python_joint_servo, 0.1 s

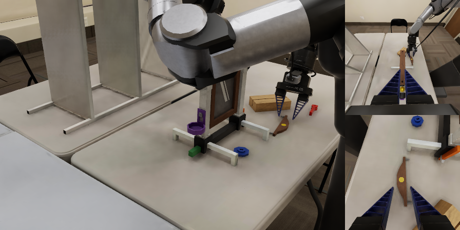R joints -38 -75 64 -94 70 -48 -3, 270 -250 36, -9 53 -84, 98 19 1, 48. L joints -57 59 -18 -101 114 78 130, 381 46 402, 0 -84 -54, -100 -1 2, 13. Camera -206 912 640, 58 -68 -45, -76 -65 0
right.servo_j([-0.662, -1.309, 1.120, -1.633, 1.228, -0.840, -0.059])
right.gripper.move(0.048)
left.servo_j([-0.991, 1.029, -0.317, -1.756, 1.982, 1.355, 2.265])
left.gripper.move(0.013)

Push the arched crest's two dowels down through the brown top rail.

right.servo_j([-0.661, -1.297, 1.126, -1.627, 1.235, -0.834, -0.054])
right.gripper.move(0.049)
